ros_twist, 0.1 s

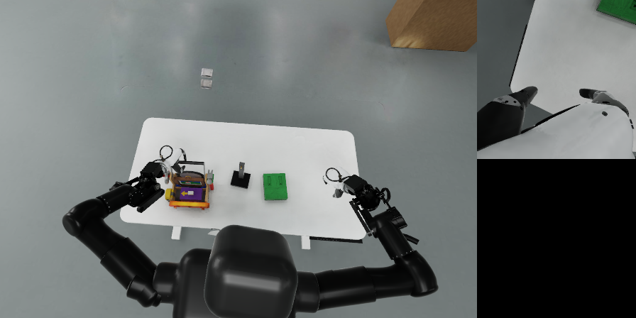R 363 -378 243, -16 -6 -98, 91 37 -17, 51, tips -18 108 204, -17 181 219, -32 110 174, -53 115 167, -72 125 156. L 465 244 214, 5 -52 -85, 100 0 6, 23, tips 30 115 189, 33 175 200, 39 126 148, 60 131 142, 82 134 135. Camera 37 5 1247, 41 0 -91, 4 -100 1

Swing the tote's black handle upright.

right_twist: {linear: {x: 0.000, y: 0.000, z: 0.000}, angular: {x: 0.00, y: 0.00, z: 0.00}}
right_gripper: {position: 0.048}
right_thumb: {thumb_x: 0.000, thumb_y: 0.000, thumb_z: 0.000}
right_index: {index_x: 0.000, index_y: 0.000, index_z: 0.000}
right_middle: {middle_x: 0.000, middle_y: 0.000, middle_z: 0.000}
right_ring: {ring_x: 0.000, ring_y: 0.000, ring_z: 0.000}
right_little: {little_x: 0.000, little_y: 0.000, little_z: 0.000}
left_twist: {linear: {x: 0.007, y: 0.023, z: -0.021}, angular: {x: 0.09, y: 0.74, z: -0.17}}
left_gripper: {position: 0.036}
left_thumb: {thumb_x: 0.000, thumb_y: 0.000, thumb_z: 0.000}
left_index: {index_x: -0.001, index_y: 0.015, index_z: 0.000}
left_middle: {middle_x: 0.000, middle_y: 0.000, middle_z: 0.000}
left_ring: {ring_x: 0.000, ring_y: 0.000, ring_z: 0.000}
left_little: {little_x: 0.000, little_y: 0.000, little_z: 0.000}
